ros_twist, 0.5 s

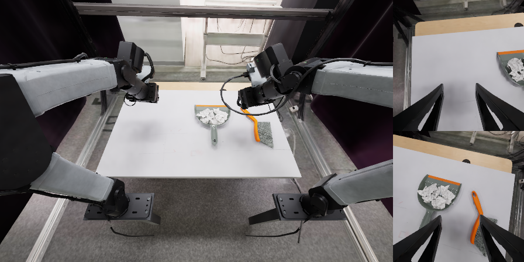R 345 -133 158, 56 16 -82, 29 -96 1, 67. L 376 250 144, 56 -5 -83, -9 -100 0, 57. Camera -83 65 553, 58 -1 -81, 0 -100 1

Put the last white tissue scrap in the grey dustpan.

right_twist: {linear: {x: 0.003, y: 0.001, z: 0.002}, angular: {x: 0.00, y: -0.01, z: -0.01}}
right_gripper: {position: 0.068}
left_twist: {linear: {x: 0.000, y: 0.000, z: 0.000}, angular: {x: 0.00, y: 0.00, z: 0.00}}
left_gripper: {position: 0.058}
